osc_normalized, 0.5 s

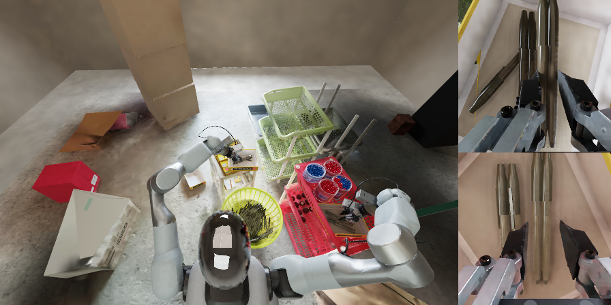R 284 -604 588, 12 20 -97, 86 -52 0, 30. L 663 -83 604, 20 -57 -80, -94 -34 1, 17. Camera -51 -17 1556, 63 2 -77, 0 -100 -2

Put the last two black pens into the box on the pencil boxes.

[0.000, 0.000, 0.000, 0.000, 0.000, 0.000, 0.35, 0.000, 0.004, -0.049, 0.005, 0.004, -0.003, 0.34]
